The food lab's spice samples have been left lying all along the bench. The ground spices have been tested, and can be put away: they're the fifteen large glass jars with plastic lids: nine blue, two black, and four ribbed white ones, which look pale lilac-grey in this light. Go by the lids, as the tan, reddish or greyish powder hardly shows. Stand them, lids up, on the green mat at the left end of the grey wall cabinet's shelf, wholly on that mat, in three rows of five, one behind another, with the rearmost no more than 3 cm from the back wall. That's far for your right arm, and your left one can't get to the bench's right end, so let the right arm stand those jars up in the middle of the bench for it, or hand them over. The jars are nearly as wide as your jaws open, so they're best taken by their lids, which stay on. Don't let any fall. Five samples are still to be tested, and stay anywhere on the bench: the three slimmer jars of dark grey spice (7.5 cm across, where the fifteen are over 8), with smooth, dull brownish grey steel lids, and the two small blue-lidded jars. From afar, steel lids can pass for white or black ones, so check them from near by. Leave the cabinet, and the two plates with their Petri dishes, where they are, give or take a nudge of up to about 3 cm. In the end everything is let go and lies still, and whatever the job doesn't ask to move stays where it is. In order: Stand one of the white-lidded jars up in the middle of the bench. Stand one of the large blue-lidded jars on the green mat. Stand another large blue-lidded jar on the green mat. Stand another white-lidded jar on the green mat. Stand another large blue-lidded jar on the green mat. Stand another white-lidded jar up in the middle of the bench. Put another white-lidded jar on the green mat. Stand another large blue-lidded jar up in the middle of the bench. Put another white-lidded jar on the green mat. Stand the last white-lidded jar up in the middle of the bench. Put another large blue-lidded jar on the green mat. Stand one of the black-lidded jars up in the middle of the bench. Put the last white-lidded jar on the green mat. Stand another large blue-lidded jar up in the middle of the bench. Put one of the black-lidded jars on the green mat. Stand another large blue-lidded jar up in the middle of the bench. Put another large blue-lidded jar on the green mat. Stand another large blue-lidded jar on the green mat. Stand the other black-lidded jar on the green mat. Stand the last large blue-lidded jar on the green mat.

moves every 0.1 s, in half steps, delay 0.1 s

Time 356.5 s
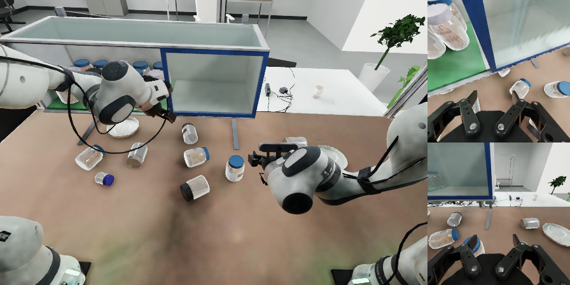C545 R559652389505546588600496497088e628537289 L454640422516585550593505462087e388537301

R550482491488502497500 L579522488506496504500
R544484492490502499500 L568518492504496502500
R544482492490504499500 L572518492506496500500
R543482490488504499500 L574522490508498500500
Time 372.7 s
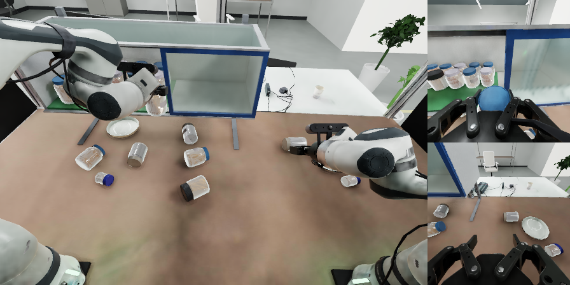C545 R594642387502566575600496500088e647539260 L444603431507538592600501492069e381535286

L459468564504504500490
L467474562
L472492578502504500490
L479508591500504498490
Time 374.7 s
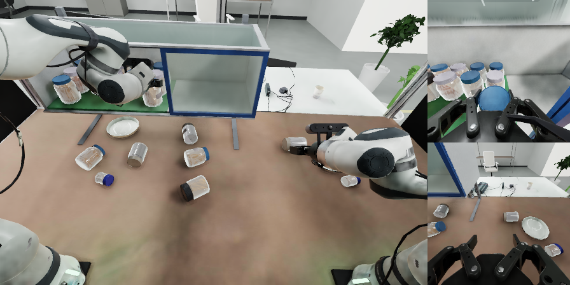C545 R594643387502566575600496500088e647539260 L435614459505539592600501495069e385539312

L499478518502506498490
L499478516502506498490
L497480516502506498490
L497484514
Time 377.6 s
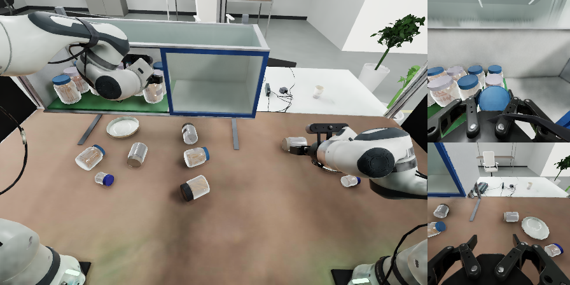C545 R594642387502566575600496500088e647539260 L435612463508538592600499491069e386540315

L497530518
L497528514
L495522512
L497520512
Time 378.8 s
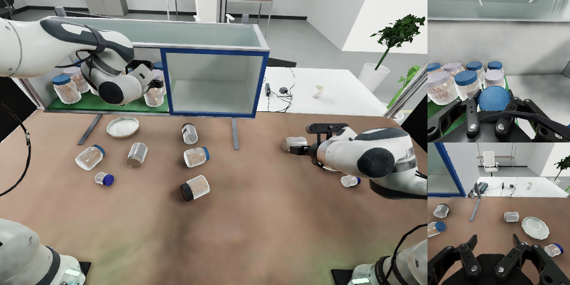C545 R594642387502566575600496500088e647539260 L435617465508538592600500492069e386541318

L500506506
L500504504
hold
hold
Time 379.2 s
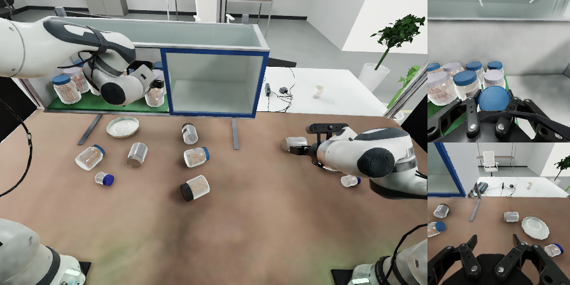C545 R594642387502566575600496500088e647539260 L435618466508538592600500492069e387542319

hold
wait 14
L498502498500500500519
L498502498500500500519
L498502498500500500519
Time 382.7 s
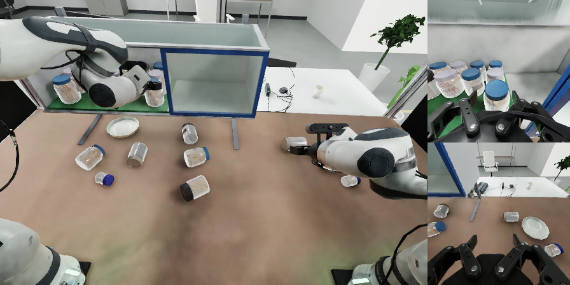C545 R594642387502566575600496500088e647539260 L433613453509539592600499491087e384538307

L507510417493502516500
L522524419491504523500
L536540428487508527500
L545550435488510531500
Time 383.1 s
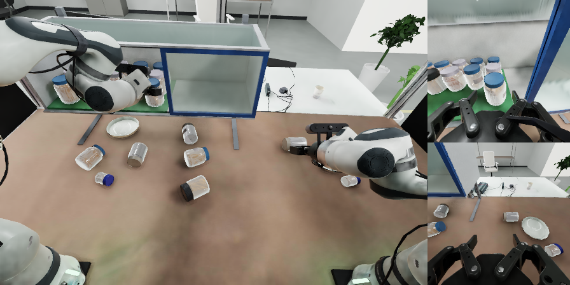C545 R594642387502566575600496500088e647539260 L437616443508545589599507487087e383537301

L535544452489508527500
L540548460490506529500
L544554466488506529500
L550560469486508531500
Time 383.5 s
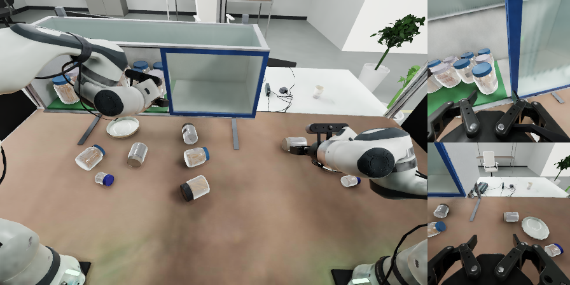C545 R594642387502566575600496500088e647539260 L445623436507552585596519480087e385537300

L557570473484508531500
L559574477482510533500
L557572481482508531500
L561570487482510531500
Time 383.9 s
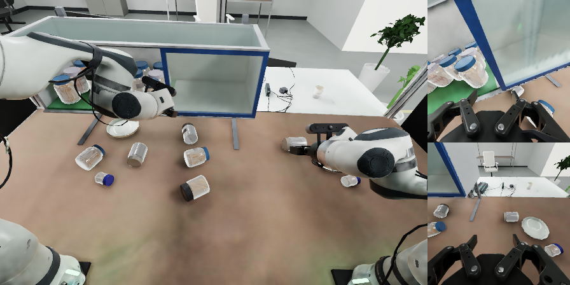C545 R594642387502566575600496500088e647539260 L453633431504561579591530472087e388537304

L566568490480510533500
L564562494482510531500
L568564496480510531500
L570566496480510531500
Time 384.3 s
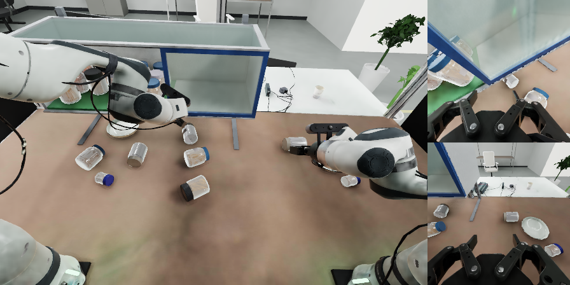C545 R594642387502566575600496500088e647539260 L463642428500569573584540463087e392540310

L566562496480508529500
L568564496478508529500
L570568496474510529500
L562562497475510525500
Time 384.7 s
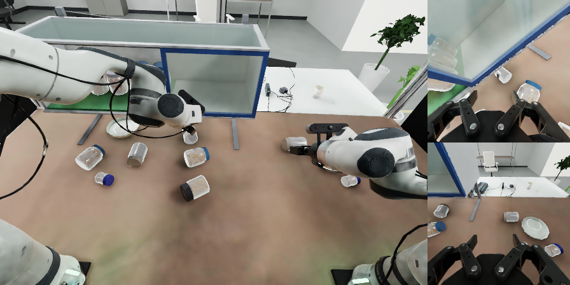C545 R594642387502566575600496500088e647539260 L473651425493577563575546452087e398544319

L564566496473510528500
L564570494471510528500
L556562495475510525500
L562564495473510528500
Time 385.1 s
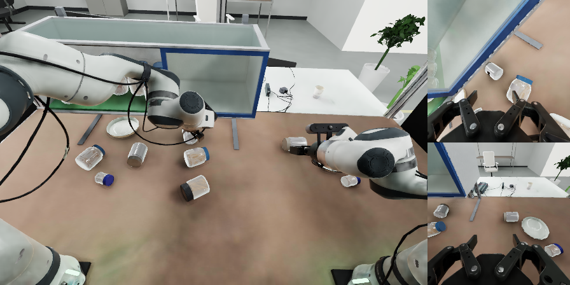C545 R594642387502566575600496500088e647539260 L481659424488583554567547443087e403549326

L564568492472512530500
L556558493475510527500
L562564493474510529500e562584563
L560566491474510529500e567592560
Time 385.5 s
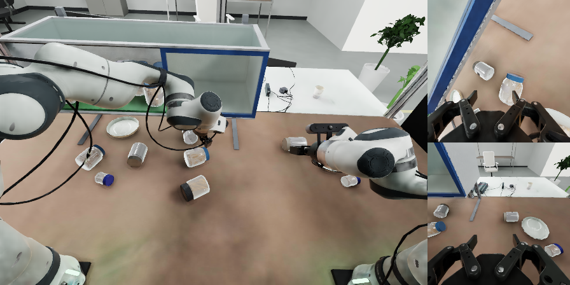C545 R594642387502566575600496500088e647539260 L489667422481587545557547433087e411558333

L552558493475510525500
L550556495477508525500
L542548496479508523500
L538540492483506523500
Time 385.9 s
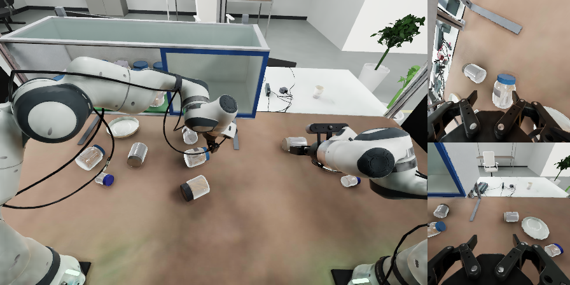C545 R594642387502566575600496500088e647539260 L495674421473589537548545425087e418568339

L534534492485506521500
L528526492487504517500
L522522493489502515500
L516518493491502515500
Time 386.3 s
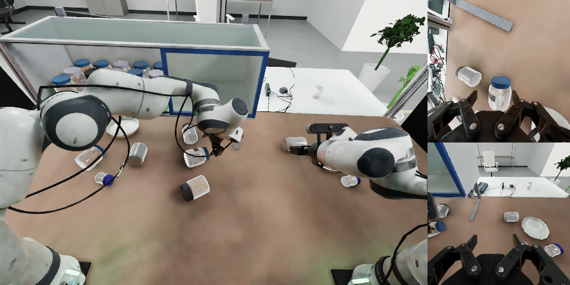C545 R594642387502566575600496500088e647539260 L500679421468589533542544421087e424576342

L514518493491502515500
L514518491491502515500
L516518491493502512500
L512516491493502512500
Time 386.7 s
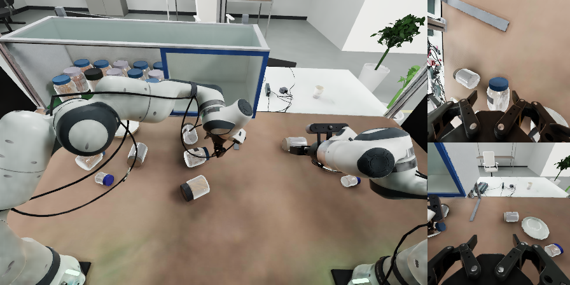C545 R594642387502566575600496500088e647539260 L502681420465589530539543419087e427581342

L508512492495500510500
L502508494496500508500
L500504494498498506500
L496502494498498506500
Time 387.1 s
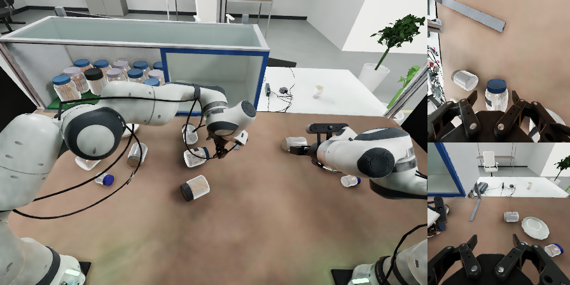C545 R594642387502566575600496500088e647539260 L503682420464589530538543418087e429584343

L496500494498498506500
L498502494498500506500
L500502496
hold
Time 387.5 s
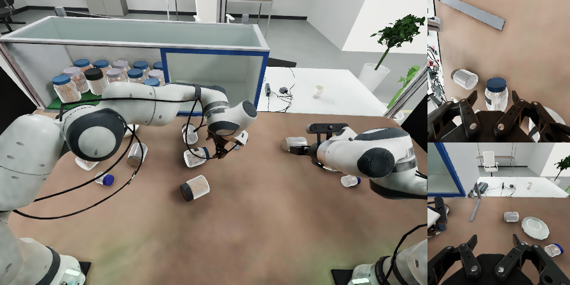C545 R594642387502566575600496500088e647539260 L503682419462588529537543418087e430585342

hold
hold
hold
hold
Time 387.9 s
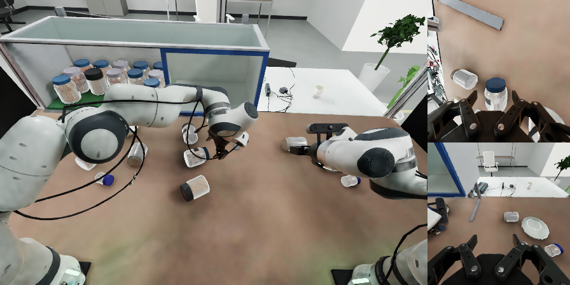C545 R594642387502566575600496500088e647539260 L503682419461588529537543418087e430585342

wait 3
L488522507
L479544515
L471564522
L471572524
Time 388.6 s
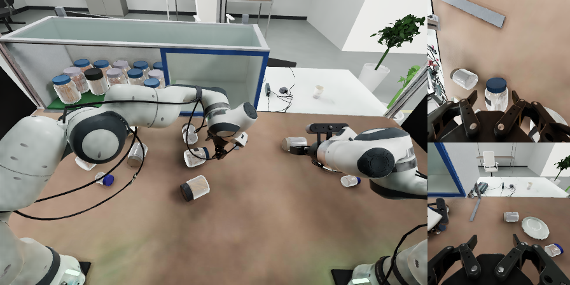C545 R594642387502566575600496500088e647539260 L500685421460587528537543418087e430587343

L477566521
L481556519
L485542517
L489532515504504498500
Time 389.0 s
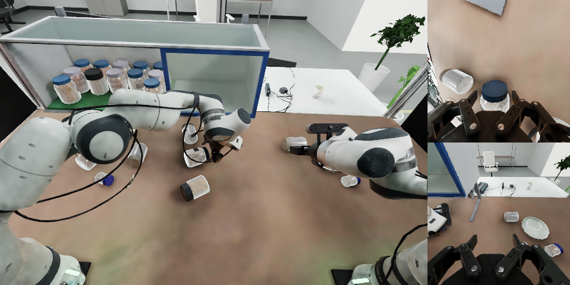C545 R594642387502566575600496500088e647539260 L497694423460588526538542417087e430590345

L491526515506504498500
L495518512506504498500
L495518512506504498500
L495518512506504498500
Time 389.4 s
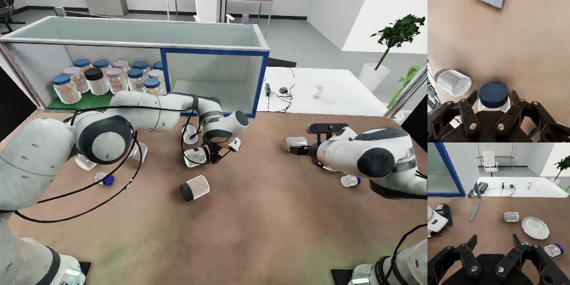C545 R594642387502566575600496500088e647539260 L496697424460588526538541417087e430592346

L493522514506504496500
L495518514506504496500
L495518512506504498500
L495514512506504498500
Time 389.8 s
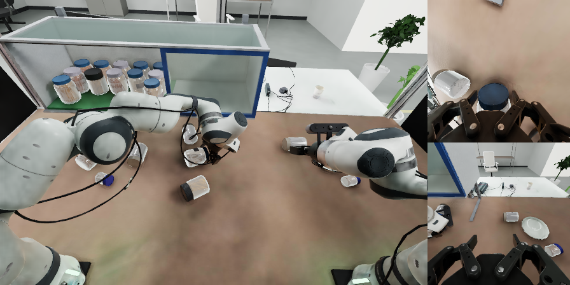C545 R594642387502566575600496500088e647539260 L495699424460588525538541417087e430592346

L497512510506504498500
L499512510506506498500
L499510512506506498500
L499508512506506498500
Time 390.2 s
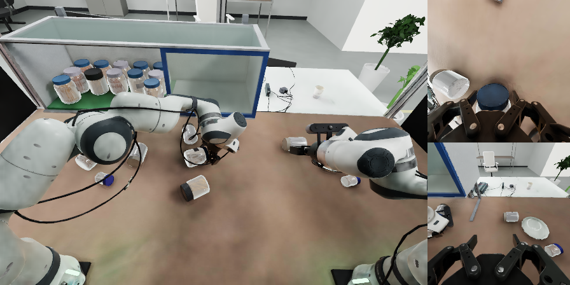C545 R594642387502566575600496500088e647539260 L495700424460588525538541417087e429593346

L499508512506504498500
L499506512508506498500
L499506512508506498500
L498506506506504498500
L496502500
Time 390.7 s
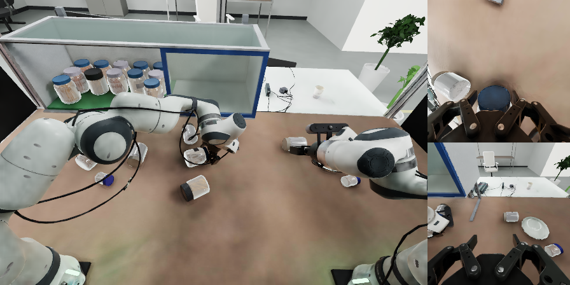C545 R594642387502566575600496500088e647539260 L495701426461588528536543417087e429593347

L498498496
L500494496
L500490496
L500490496
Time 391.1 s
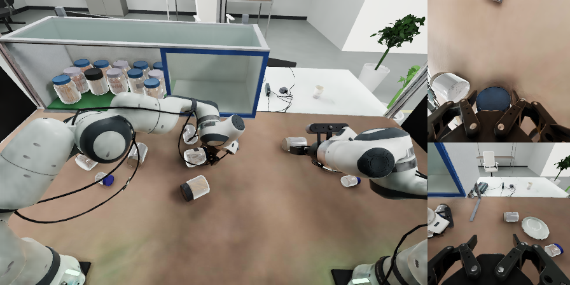C545 R594642387502566575600496500088e647539260 L495702426462588529536543417087e429592347

L498492498
L498494498
hold
hold
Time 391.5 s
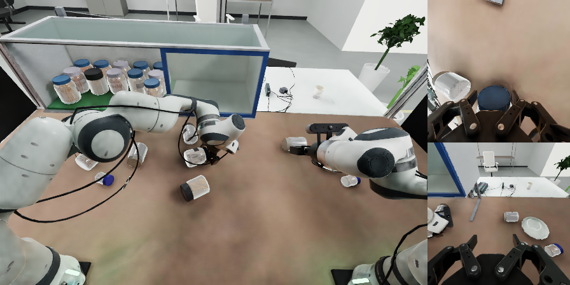C545 R594642387502566575600496500088e647539260 L495700426462588529536543418087e428591347

hold
hold
L500502500498498500475
L500502500500498500475
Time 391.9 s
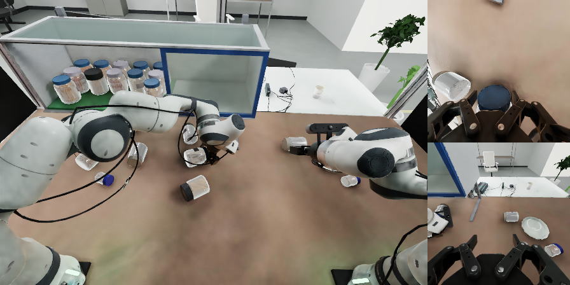C545 R594642387502566575600496500088e647539260 L494700426462588529536543418087e428591347

L500502500500498500475
L500502500498500500491
L500502500498500500491
L500502500498500500491
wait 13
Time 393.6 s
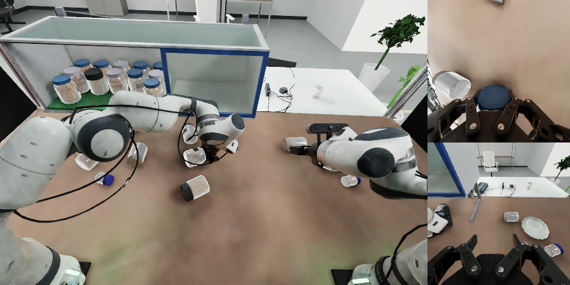C545 R594642387502566575600496500088e647539260 L494700426462588529536543418071e428591347

L502498498500500496490
L502494496502502494490
L502484492505506486490
L499474488509510479490
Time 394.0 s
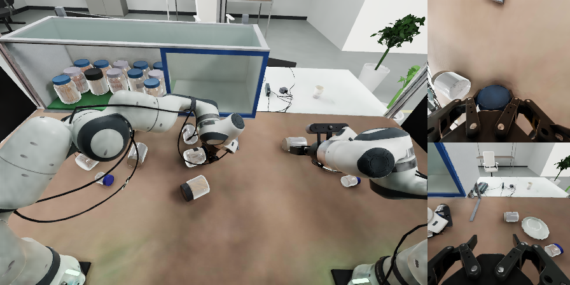C545 R594642387502566575600496500088e647539260 L494700426463588528537542417071e427589347

L495462480514516471490
L486450473520520465490
L476442465524522461490
L466436456526522459490
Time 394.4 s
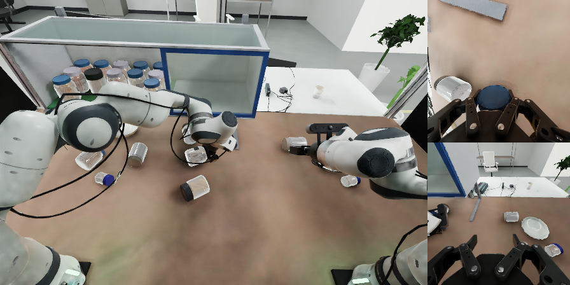C545 R594642387502566575600496500088e647539260 L497697426480591536537541416071e420580347

L455432448526522457490
L451428445526520459490
L443414443524514459490
L437400445524510459490
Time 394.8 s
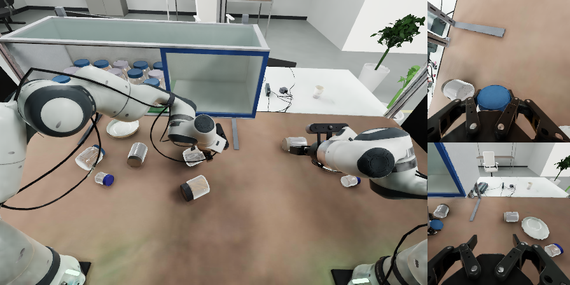C545 R594642387502566575600496500088e647539260 L495691423505588547538542417071e410566343

L429372446526498459490
L421350446526490459490
L433376450518490471490
L431366450517484473490
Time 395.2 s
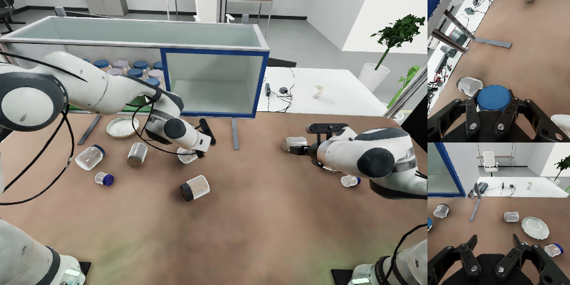C545 R594642387502566575600496500088e647539260 L488675421521579558548543424071e402555334

L427360450517478473490
L421348454519470473490
L432380458515478479490
L424372460517476481490
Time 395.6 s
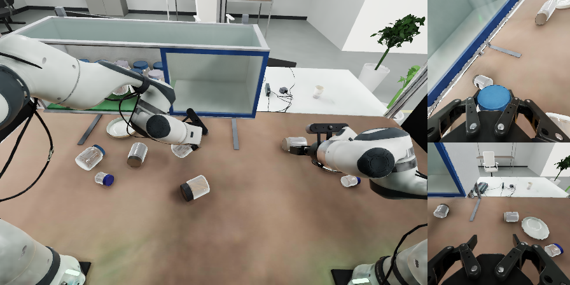C545 R594642387502566575600496500088e647539260 L482658418522572566562542434071e397545321

L414368467519470481490
L402356471523466479490
L418386472519474483490
L410382473519472481490
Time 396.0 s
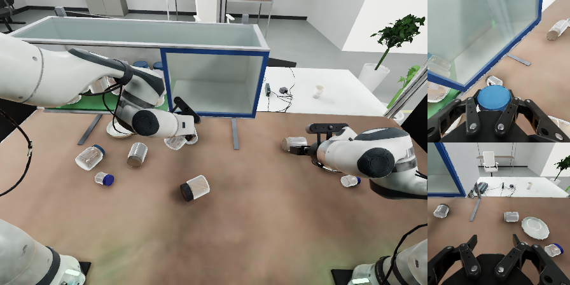C545 R594642387502566575600496500088e647539260 L474641418518564575573542447071e391539307

L401380477519470477490
L385372488521468473490
L372364495522468469490
L397398490517476475490
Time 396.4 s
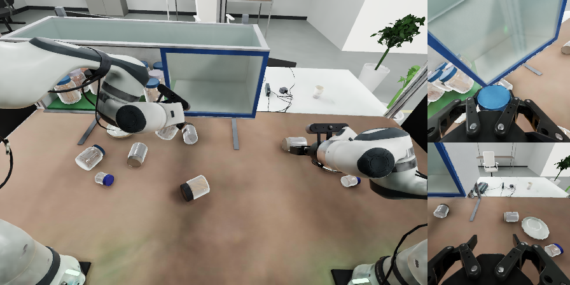C545 R594642387502566575600496500088e647539260 L462625420513555583584538462071e386536294

L394406494519480475490
L390412500518482471490
L390420508518484469490
L394426512518488471490
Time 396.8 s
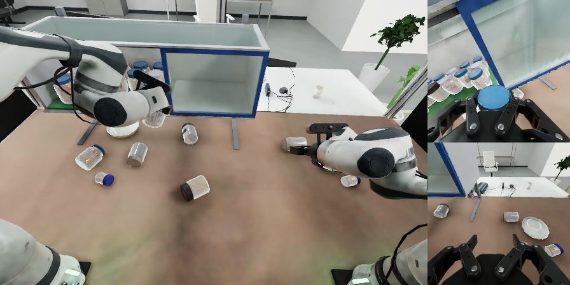C545 R594642387502566575600496500088e647539260 L448612424508545589592531476071e381535285

L404434509517490473490
L432450498511494477490
L438456501511494479490
L438458509511494477490
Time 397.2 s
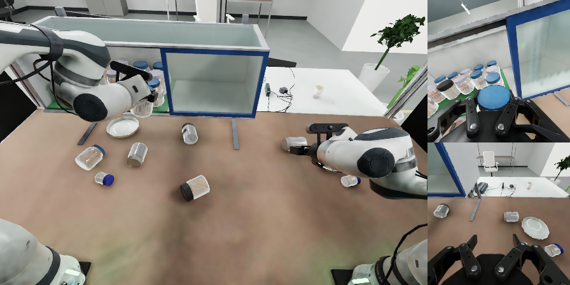C545 R594642387502566575600496500088e647539260 L435605430505538592596523485071e379535283

L429454522513494475490
L426460534513492475490
L426470544511492475490
L433482550509492477490
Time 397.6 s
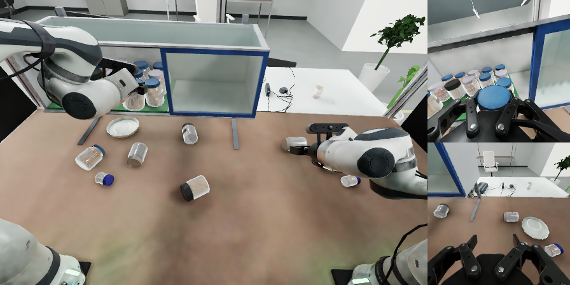C545 R594642387502566575600496500088e647539260 L423600436503532595599515492071e377535283

L458492538505496482490
L466508546503498484490
L469518554505498484490
L467522558505498482490
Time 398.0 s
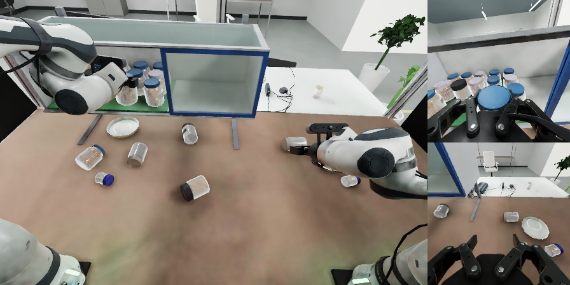C545 R594642387502566575600496500088e647539260 L413601444500528596600508498071e377535289

L473530564503498484490
L483532563501500488490
L493530558501500490490
L499526550502502492490
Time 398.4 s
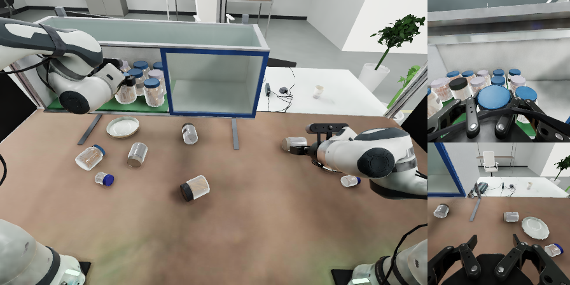C545 R594642387502566575600496500088e647539260 L409606453498528596600503501071e379536298

L504516534502504492490
L505512526502504494490
L505506520502504494490
L505504516502504494490
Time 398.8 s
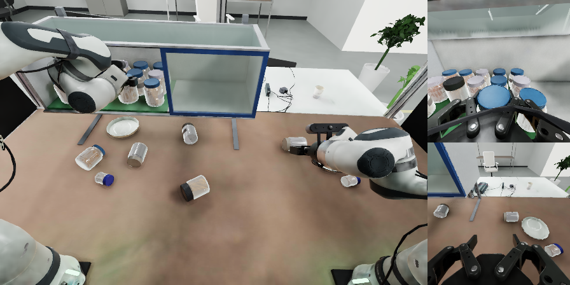C545 R594642387502566575600496500088e647539260 L408609458498527596600503502071e380537304

L505504512502504494490
L505504512502504496490
L505504512502504496490
L505504512502504496490
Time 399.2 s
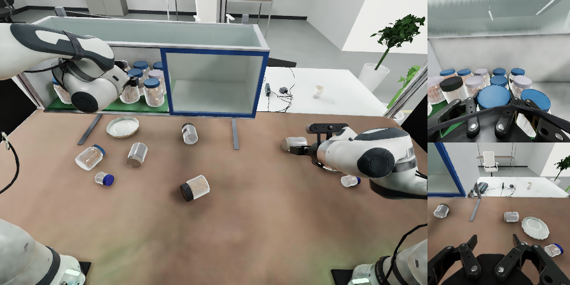C545 R594642387502566575600496500088e647539260 L408611461498527596600502502071e381538307

L504502508502504494490
L504500504502504494490
L504498500500504496490
L504494496
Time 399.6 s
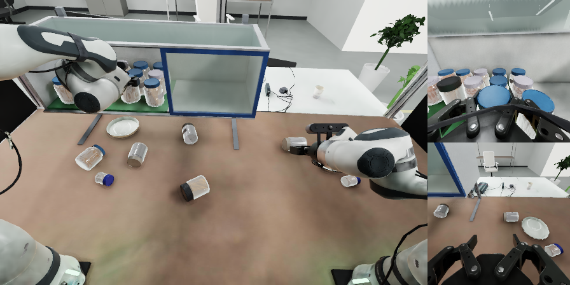C545 R594642387502566575600496500088e647539260 L409612463498527596600502502071e382538309

L504494494
L504494492
L502496492
L502496492
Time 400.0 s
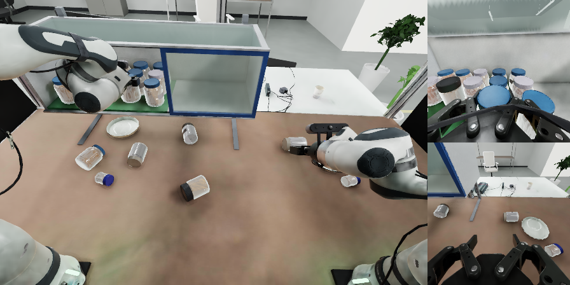C545 R594642387502566575600496500088e647539260 L409612463498526596600502501071e382538309

L502496492
L502496492
L502496492
L500494494
